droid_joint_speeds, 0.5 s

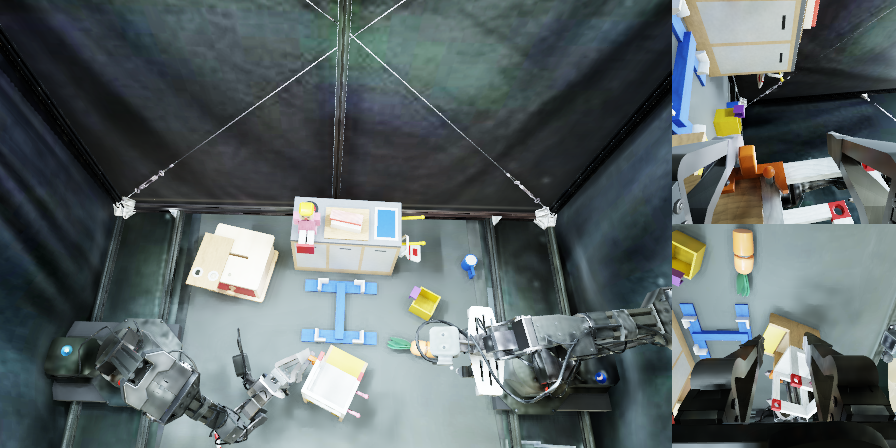R joints 9 -34 22 -2 86 10, -30 -239 292, 0 26 -97, -100 1 0, 31. L joints -29 34 39 104 95 108, 9 55 122, 73 -66 16, -15 8 99, 65. Camera -214 14 1245, 44 -1 -90, 2 -100 2

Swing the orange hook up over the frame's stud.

[0.00, 0.00, 0.00, -0.01, 0.00, 0.01, 0.51, -0.02, 0.11, -0.03, -0.08, 0.03, -0.06, 0.00]
